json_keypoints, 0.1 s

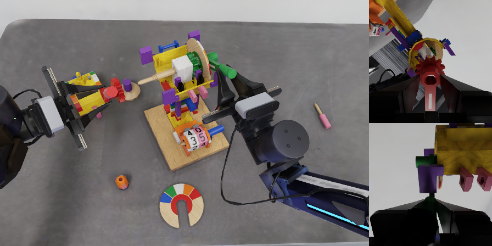R 375 -89 280, 88 42 23, -43 90 1, 18. L 345 158 234, 51 -86 -7, 70 37 61, 30. Camera 8 -2 700, 51 -2 -86, 0 -100 2
{"right": {"points": [270.3, -139.7, 252.0, 383.7, -106.3, 279.9, 367.3, -72.2, 280.2]}, "left": {"points": [283.5, 260.7, 242.3, 362.6, 167.3, 249.1, 327.5, 148.8, 218.5]}}

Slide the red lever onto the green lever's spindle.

{"right": {"points": [270.4, -139.9, 251.8, 380.0, -98.5, 279.7, 371.4, -80.5, 279.8]}, "left": {"points": [283.6, 258.9, 241.8, 347.6, 157.0, 246.7, 336.0, 151.0, 231.6]}}
